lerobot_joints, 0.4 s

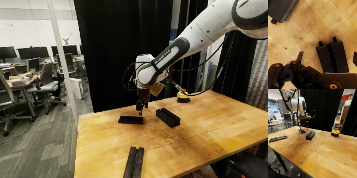R joints -16 33 23 -104 -18 135 -14, 655 55 68, 2 0 -100, -49 87 -1, 85. Camera 94 485 488, 78 -51 -35, -56 -83 -4
{"j1.pos": -16.1, "j2.pos": 32.5, "j3.pos": 23.1, "j4.pos": -104.0, "j5.pos": -17.8, "j6.pos": 134.5, "j7.pos": -14.1, "grip.pos": 100}

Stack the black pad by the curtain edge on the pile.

{"j1.pos": -12.7, "j2.pos": 40.8, "j3.pos": 24.7, "j4.pos": -92.1, "j5.pos": -20.7, "j6.pos": 128.6, "j7.pos": -23.5, "grip.pos": 100}
